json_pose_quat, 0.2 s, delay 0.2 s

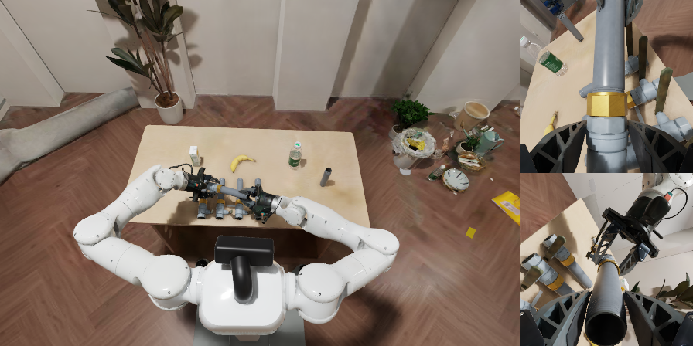R 414 49 201, 34 89 -30, 43 13 89, 33. L 461 171 162, 22 -72 -65, -87 16 -48, 40. Camera -153 -35 1273, 54 1 -84, 6 -100 2
{"right": {"position": [0.414, 0.049, 0.201], "rotation": [0.001, 0.289, 0.753, 0.591], "gripper": 0.033}, "left": {"position": [0.461, 0.171, 0.162], "rotation": [0.122, 0.511, -0.752, 0.399], "gripper": 0.040}}

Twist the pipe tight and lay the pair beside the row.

{"right": {"position": [0.414, 0.051, 0.202], "rotation": [-0.241, 0.574, 0.567, 0.539], "gripper": 0.017}, "left": {"gripper": 0.022}}
